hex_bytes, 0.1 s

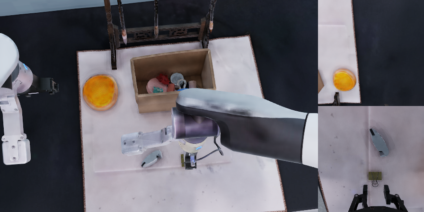R 68 933 220, 0 100 0, -7 0 100, 33. L -263 801 332, -1 97 22, -100 1 -10, 44. Camera 999, 0 94 35, 100 0 0

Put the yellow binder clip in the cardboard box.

80080E8567F48008153B88008008008008008005EE
